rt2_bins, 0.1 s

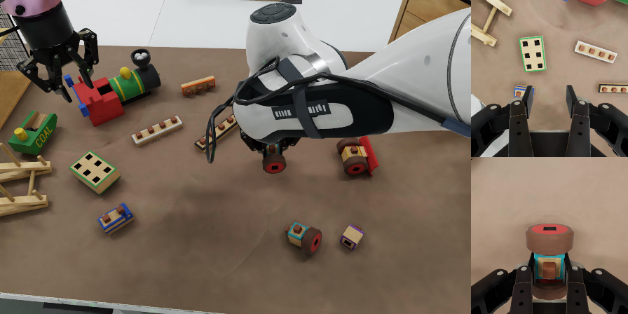R 503 -13 60, 1 -2 -100, 18 -98 3, 32. L 480 356 251, 0 0 -100, 80 -60 0, 45. Camera -7 -2 703, 61 9 -79, 9 -100 -4

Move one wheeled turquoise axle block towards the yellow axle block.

0 128 128 126 128 128 128 255 128 128 128 128 128 128 124
